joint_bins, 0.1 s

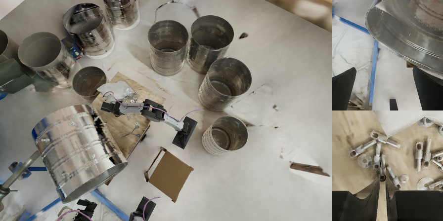R joints 16 130 100 -38 18 35, 489 -208 17, 44 -20 -88, -39 -92 2, 9. L joints 16 58 75 -51 14 10, 275 352 305, 83 -2 -56, -2 -100 0, 87. Camera -9 -16 1324, 14 -27 -95, -88 -48 0

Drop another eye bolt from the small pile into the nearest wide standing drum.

128 123 127 128 128 128 0 128 128 128 128 128 128 255
